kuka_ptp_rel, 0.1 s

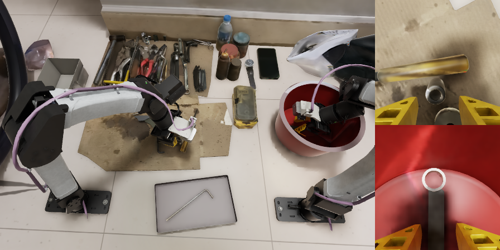R joints -20 102 58 -52 -32 -107, 281 -372 34, 10 52 -85, 99 -10 5, 32. L joints -46 106 72 -46 19 64, 216 57 52, -12 -33 -94, -93 37 -1, 37. Camera -83 -6 722, 46 4 -89, 4 -100 -2

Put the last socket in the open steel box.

R: PTP_REL {A1 -0.07, A2 -1.27, A3 2.31, A4 -3.49, A5 0.01, A6 -0.09}
R: GRIP(31.9)
L: PTP_REL {A1 -0.05, A2 0.29, A3 0.00, A4 0.12, A5 0.10, A6 0.08}
L: GRIP(36.4)
